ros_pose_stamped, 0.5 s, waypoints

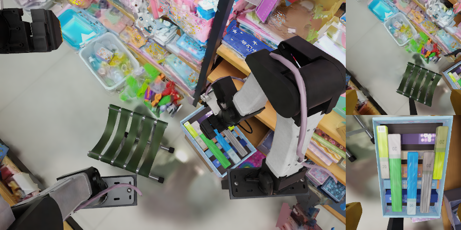R 210 -146 -125, 12 8 -99, 54 -84 0, 93. L 275 277 326, 52 1 -85, 0 -100 -1, 94. Camera -2 27 704, 28 -2 -96, -6 -100 0
right_pose: {position: {x: 0.2104, y: -0.1456, z: -0.1253}, orientation: {x: -0.958, y: -0.279, z: -0.069, w: 0.020}}
right_gripper: {position: 0.0935}
left_pose: {position: {x: 0.2754, y: 0.2767, z: 0.3260}, orientation: {x: -0.963, y: 0.000, z: -0.269, w: 0.007}}
left_gripper: {position: 0.0935}

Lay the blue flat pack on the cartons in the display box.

right_pose: {position: {x: 0.2104, y: -0.1436, z: -0.1251}, orientation: {x: -0.957, y: -0.281, z: -0.068, w: 0.023}}
right_gripper: {position: 0.0936}
left_pose: {position: {x: 0.2755, y: 0.2767, z: 0.3261}, orientation: {x: -0.963, y: 0.000, z: -0.270, w: 0.007}}
left_gripper: {position: 0.0940}
